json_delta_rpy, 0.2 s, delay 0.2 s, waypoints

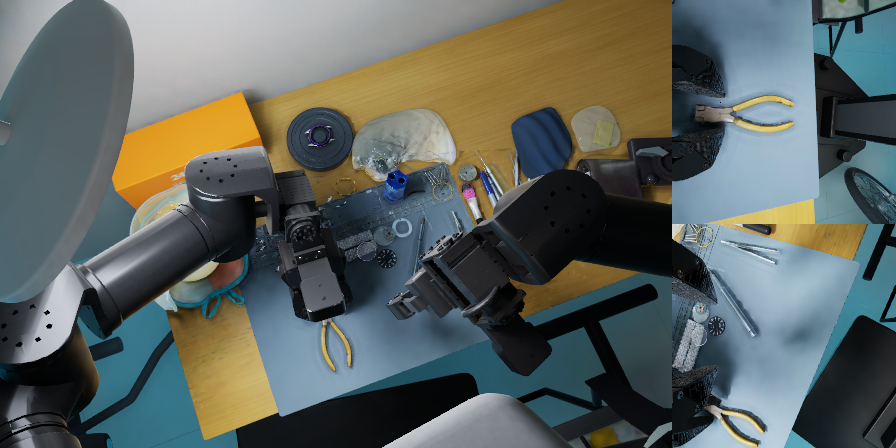R 317 -102 103, 15 9 -99, -52 86 0, 62. L 314 33 15, -45 -5 -89, -10 100 -1, 31. Camera 194 39 960, 26 -5 -96, -19 -98 0

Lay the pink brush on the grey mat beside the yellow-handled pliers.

{"right": {"position": {"x": -0.2, "y": -0.1, "z": 0.4}, "rotation": {"roll": 0.0, "pitch": -0.2, "yaw": -0.1}}, "left": {"position": {"x": -3.8, "y": 10.3, "z": 33.1}, "rotation": {"roll": 0.1, "pitch": 0.0, "yaw": 0.3}}}
